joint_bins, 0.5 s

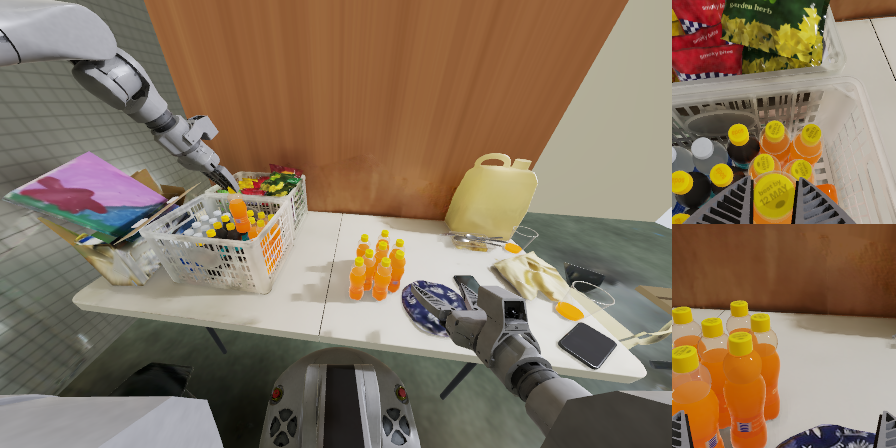R joints -144 3 8 -166 5 -24 7, 212 -252 184, 93 2 -37, 1 -100 -1, 119. L joints -59 65 115 -82 -96 71 -9, 498 370 346, 50 -17 -85, -31 -95 0, 27. Base. Camera -117 23 600, 84 -1 -55, -1 -100 1

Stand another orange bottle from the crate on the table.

128 128 128 128 128 128 128 253 98 92 144 153 91 142 138 0 128 128 128
